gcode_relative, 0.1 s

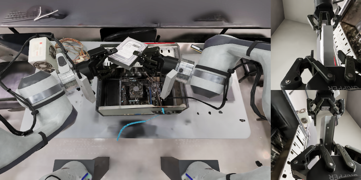R 489 11 296, 39 91 -13, 25 3 97, 25. L 478 89 304, 54 -83 -12, -24 -2 -97, 70. Camera 169 20 797, 33 -1 -94, 1 -100 1

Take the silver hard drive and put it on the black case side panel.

T1 G91 G1 X-3.1 Y-13.2 Z0.3 A-0.9 B0.4 C0.0 S0.0
T2 G91 G1 X-7.0 Y10.6 Z0.9 A0.0 B0.0 C0.0 S69.9
